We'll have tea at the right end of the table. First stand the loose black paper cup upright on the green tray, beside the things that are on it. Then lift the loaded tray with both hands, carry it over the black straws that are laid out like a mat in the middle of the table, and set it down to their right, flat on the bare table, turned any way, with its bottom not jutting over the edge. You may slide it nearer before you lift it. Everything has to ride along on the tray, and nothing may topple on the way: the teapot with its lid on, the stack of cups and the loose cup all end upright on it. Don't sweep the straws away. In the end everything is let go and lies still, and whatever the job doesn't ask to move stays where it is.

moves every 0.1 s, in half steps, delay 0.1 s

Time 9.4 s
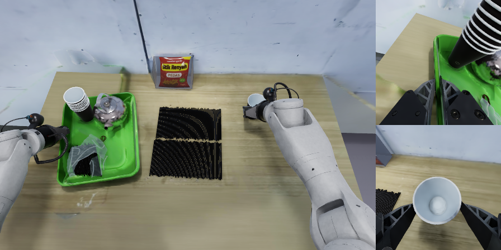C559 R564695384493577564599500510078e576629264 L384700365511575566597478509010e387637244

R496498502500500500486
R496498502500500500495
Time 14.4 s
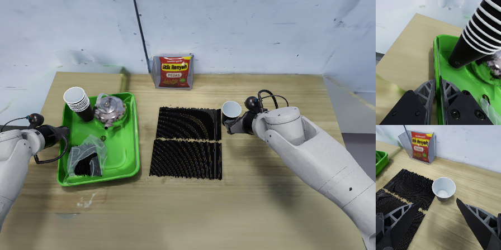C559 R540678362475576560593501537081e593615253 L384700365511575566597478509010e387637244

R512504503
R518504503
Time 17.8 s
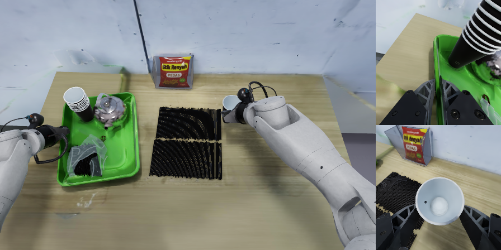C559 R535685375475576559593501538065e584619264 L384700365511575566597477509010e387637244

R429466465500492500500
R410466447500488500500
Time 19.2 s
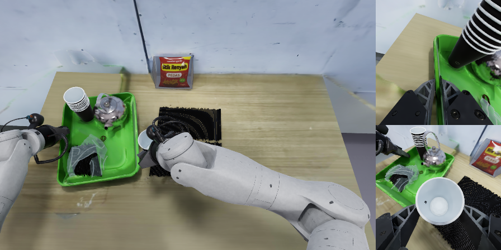C559 R462675334458577548576500565065e564629274 L384700365511575566597477509010e387637244

R377502485500486500500e408490553
R397514490500490498500e421482544
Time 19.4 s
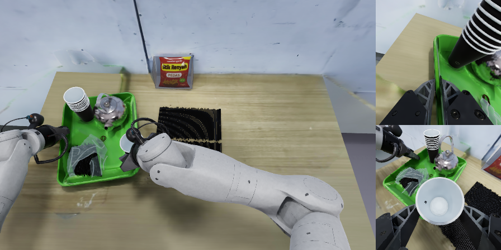C559 R449675332455577545572502569065e555629279 L384700365511575566597477509010e387637244

R417526494502492498500
R450548496
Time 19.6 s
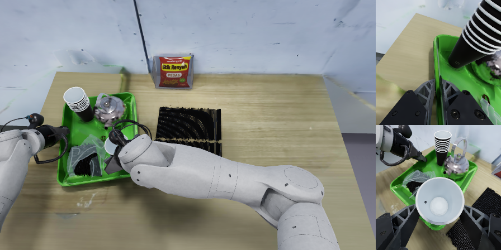C559 R440677331454577545570500571065e548628282 L384700365511575566597477509010e387637244

R474564496500498498500
R492572497e486506499
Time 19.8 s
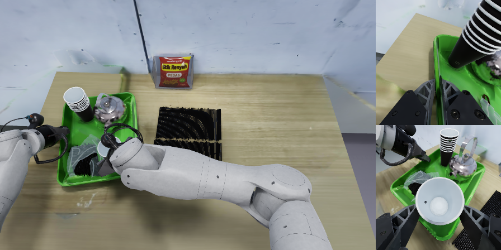C559 R437683331454577545570500572065e545629282 L384700365511575566597477509010e387637244

R494566494e490506497
R500548498
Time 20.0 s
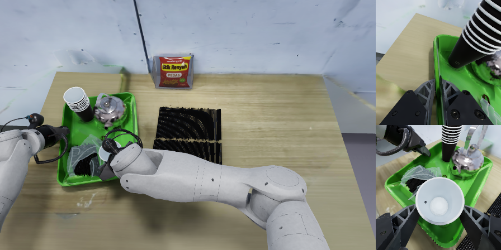C559 R437689331454577544569500572065e543630282 L384700365511575566597477509010e387637244

R498532498
R498520500
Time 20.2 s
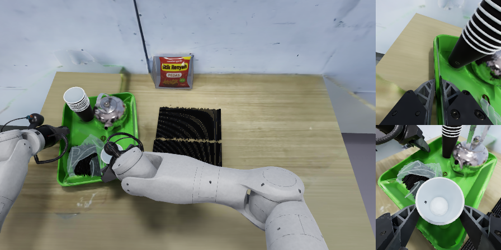C559 R437693331454577544569500572065e543630281 L384700365511575566597477509010e387637244

R498518498
R500510498
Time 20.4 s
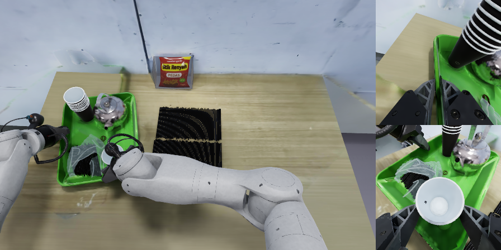C559 R436694331454577544569500572065e542631281 L384700365511575566597477509010e387637244

R500506498
hold
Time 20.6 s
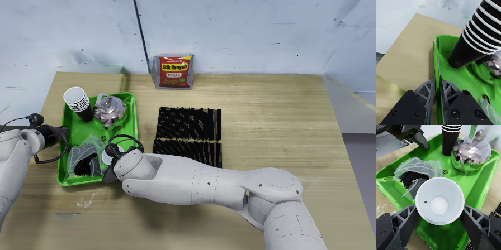C559 R437694331454577544569500572065e542631281 L384700365511575566597477509010e387637244

hold
R500502498500500500517
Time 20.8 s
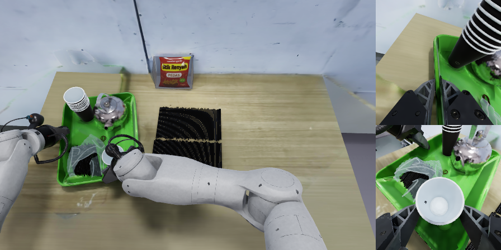C559 R436694331454577544569500572065e542631281 L384700365511575566597477509010e387637244

R500502498500500500517
R500502500500500500512
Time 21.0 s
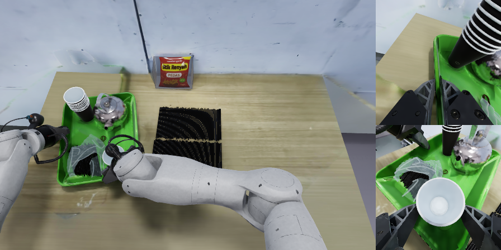C559 R436695331454577544569500572080e542631281 L384700365511575566597477509010e387637244

hold
hold
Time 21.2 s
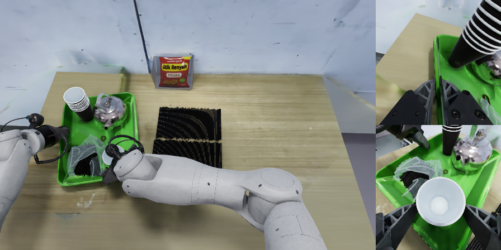C559 R437695331454577544569500572081e542631281 L384700365511575566597477509010e387637244

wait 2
R504490496
R507480491
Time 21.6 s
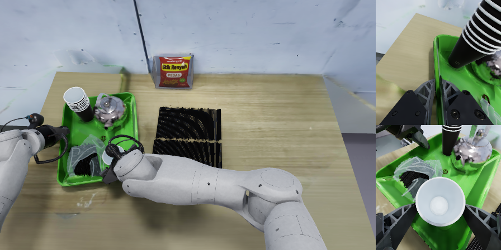C559 R437694330454577544569500572081e543631281 L384700365511575566597477509010e387637244

R519458483
R528440476
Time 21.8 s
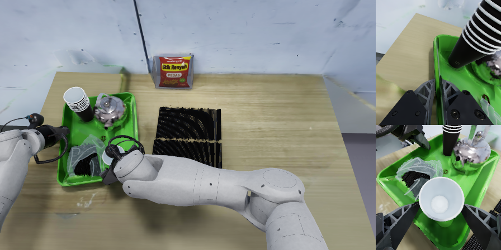C559 R438691329455578544570500572081e545631281 L384700365511575566597477509010e387637244

R532428474
R532422476500502502500
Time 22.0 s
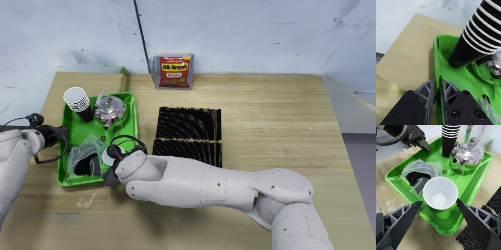C559 R442685326455578544570500572081e549630280 L384700365511575566597477509010e387637244

R531434516492518507500
R528450556485532511500
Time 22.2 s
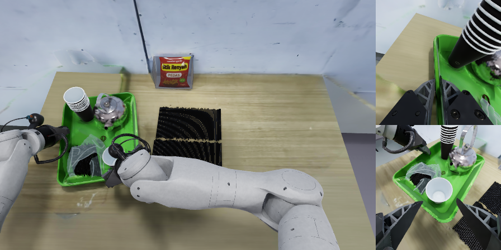C559 R445678325455578544573503569081e551630280 L384700365511575566597477509010e387637244

R526478580479542514500e487494509
R520496581477546514500e475498508
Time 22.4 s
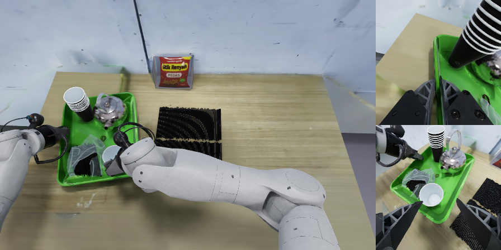C559 R447676331458579544580509560081e551629280 L384700365511575566597477509010e387637244

R522510583479546512460
R520516583477546514460
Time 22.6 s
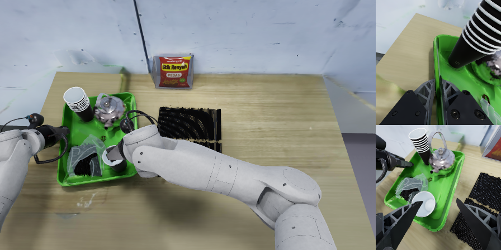C559 R449676341462581544589519541069e547629281 L384700365511575566597477509010e387637244

R522532581479540510461
R522536585484532507481
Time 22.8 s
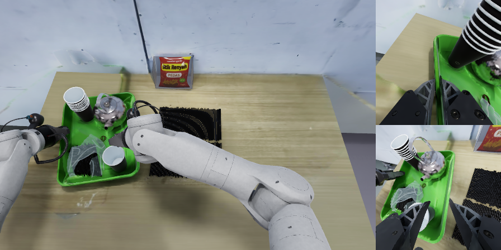C559 R451680349465583543593526526037e544630282 L384700365511575566597477509010e387637244

R517530565490520505493
R514518547494514502500
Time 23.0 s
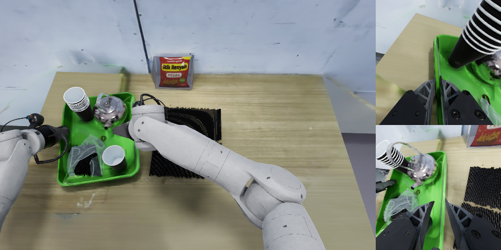C559 R453683354466584542594528519030e541629282 L384700365511575566597477509010e387637244

R506508524498506502500
R501500510
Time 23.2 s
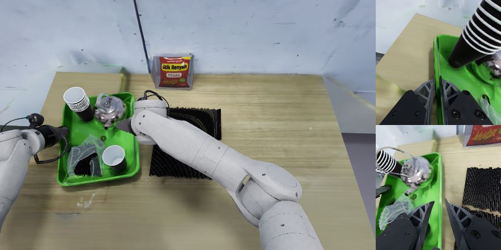C559 R454684358467584542594529515030e539629283 L384700365511575566597477509010e387637244

R500498504
R502498504
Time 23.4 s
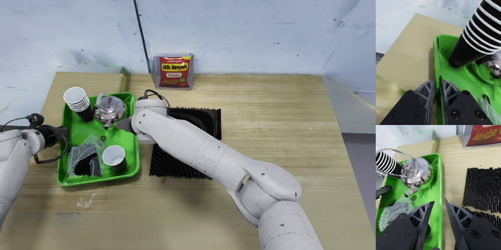C559 R454685358467584542594529515030e539629283 L384700365511575566597477509010e387637244

R502496502
R500496502
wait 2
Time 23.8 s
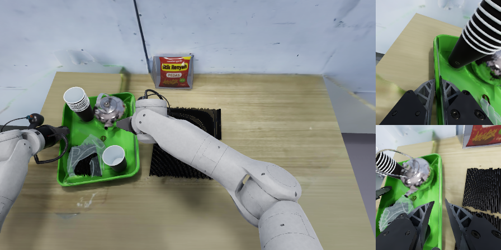C559 R454684359467584542594529515030e539629283 L384700365511575566597477509010e387637244

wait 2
R500508506
R499518510
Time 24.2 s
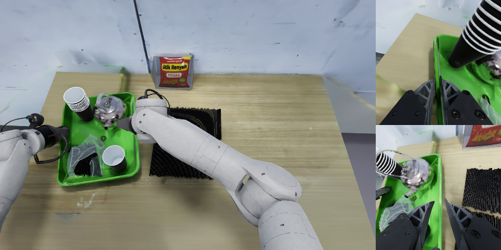C559 R454684359467584543594530515030e539629283 L384700365511575566597477509010e387637244

R493538519
R490552525
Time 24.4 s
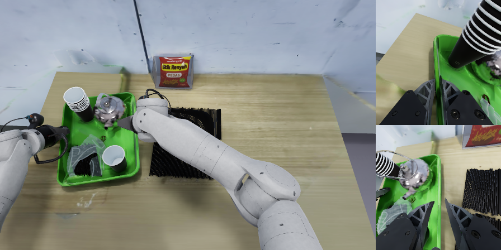C559 R453686361467584543594530515030e538628283 L384700365511575566597477509010e387637244

R488558527
R486554525
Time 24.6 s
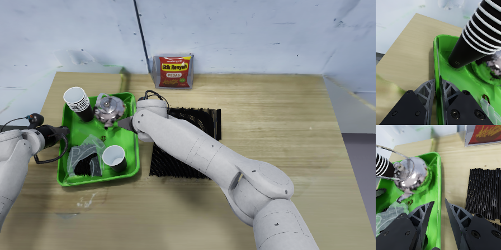C559 R452692363466584543594530515030e534628284 L384700365511575566597477509010e387637244

R489536515 Le488490501
R493530513 Le488488501
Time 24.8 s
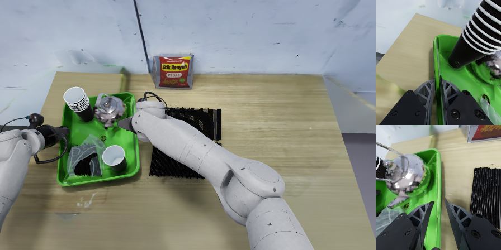C559 R450697366467584542594530515030e530627284 L384700364512575566597477509010e387637244

R491528515
R492520507
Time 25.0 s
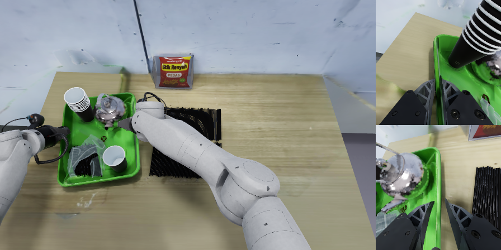C559 R449700367466584543594530515030e527627285 L384700364512575565597477509010e386636244

R500508502500500498470
R500502500500500498470
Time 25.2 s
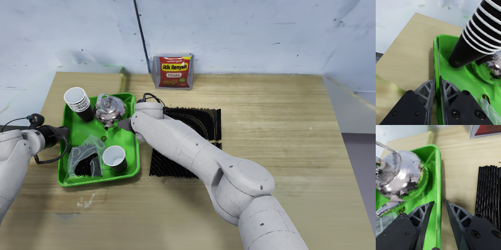C559 R450701368467584543594530514017e526626285 L384700364512575565597477509010e386636244

R498502500500500498483
R500502500500500498491
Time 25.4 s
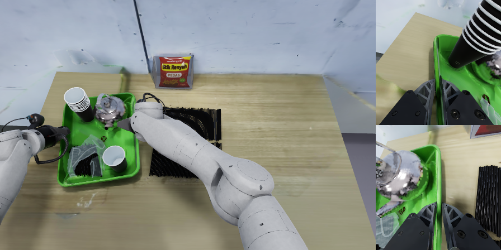C559 R449700368467584542594530514010e525626285 L384700364511575565597477509010e386636244

R502502500500500500491
R502502500500500500491
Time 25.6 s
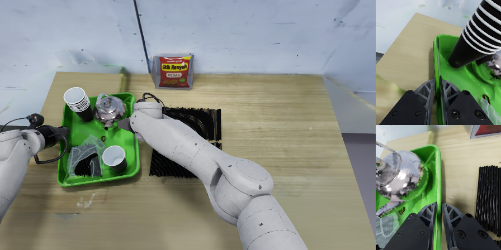C559 R449700368467584542594529514010e525626285 L384700364511575565597477509010e386636244

R502494500 L500492500
R500488500 L500486500
R500472500 L498470500
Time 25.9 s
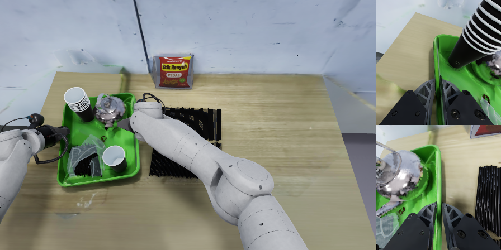C559 R449700367468585542595529514010e526626285 L384700364511575565597478509010e386636243

R500458502 L498456502
R498468504 L498466504e484484497
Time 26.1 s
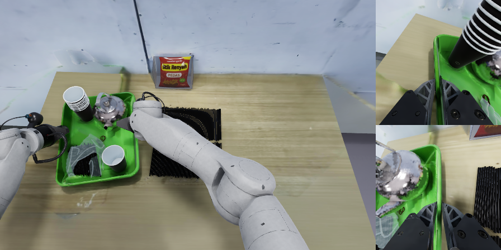C559 R449696367468585542595529514010e527626285 L384696364511575565597477509010e385635243

R498486504 L498486502e486486499
hold
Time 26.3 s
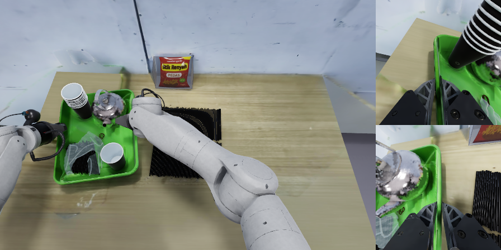C559 R449695368467584542595529514010e527625285 L384694364511575565597477509010e384634243

hold
hold
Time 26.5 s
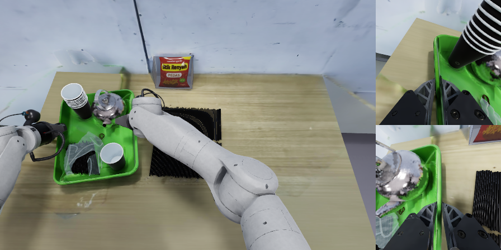C559 R449695368467585542594529514010e527625285 L384694364511575565597477509010e383634243

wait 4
R504494500 L504494500
R508490499 L506490500
R516480499 L516482499
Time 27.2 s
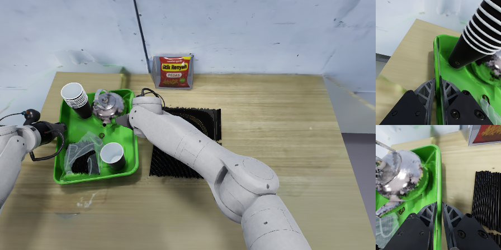C559 R449694368467584542595529514010e528625285 L384693364511575566597478509010e383634243

R524474496 L524474496
R538466495 L538466497e491494493
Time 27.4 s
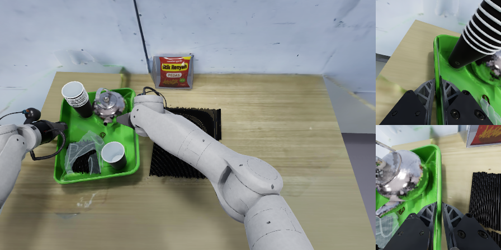C559 R451692367467585542595529514010e531626286 L386691364511575565597478509010e383634242

R550462494 L548464496e492492495
R571474489500502500491 L570476495500504502491
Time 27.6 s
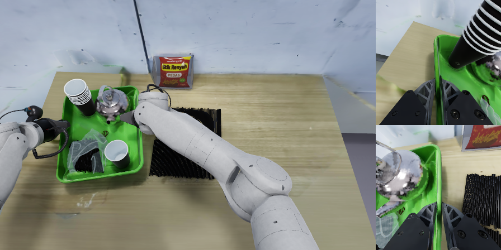C559 R456688367468585542595529514010e536626285 L390688364511575566597477509010e383634241

R587488485500504500491 L586488496498506502491
R603500482500506500491 L602502494498506500491
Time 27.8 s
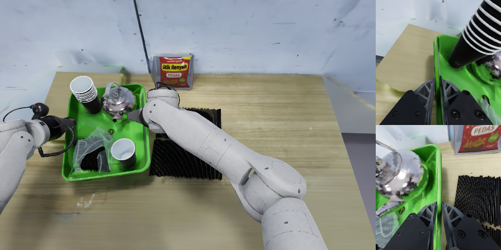C559 R463685366468584543595529514010e543627284 L398685364512575566597478508010e384634241

R609500482500508500491 L608502496500506500491e517514513
R611500482500508500491 L612504496500506500491e515510517
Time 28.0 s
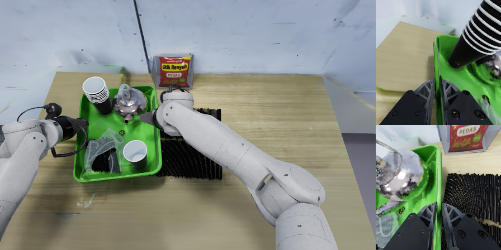C559 R477685364469585544595529511010e554628280 L411685363514575565597477506010e387637242

R609500482500506500491 L608500496500508502491
R609500482500506500491e575504450 L608500498500508500491
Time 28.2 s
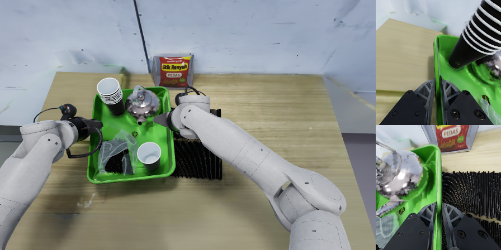C559 R487685362470585544595529509010e563628276 L422685363515575565597478503010e389639244

R611500482500508500491e570502447 L610500498500506500491
R613502482500508500491 L612500498500506500491e536516531
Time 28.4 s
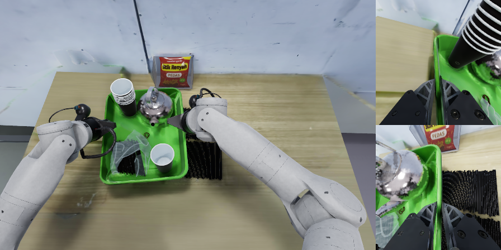C559 R498685360471585545595529507010e570628271 L433685362517575564597477501010e393641246

R613500484500508500491 L612500500500506500491e535512536
R611500482500508500491 L610498500500508502491
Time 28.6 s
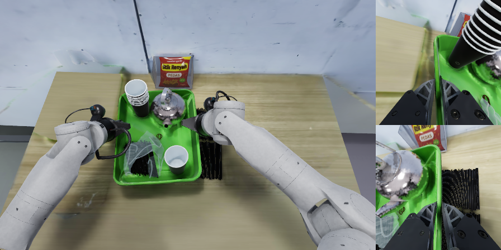C559 R509685358472585545595529505010e577626266 L445686362518575564597477499010e397643249

R611500482500508500491 L612496500500508502491
R613500482500506498491 L612498498500508500491
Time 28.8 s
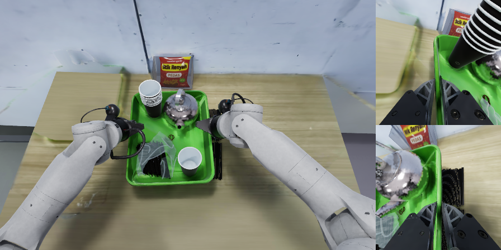C559 R518685357472585546595530503010e582624262 L453685361519575563597478497010e401645251

R613500482500506498491 L612500500500506500491
R613502482500508498491 L614500500500506500491e557508538
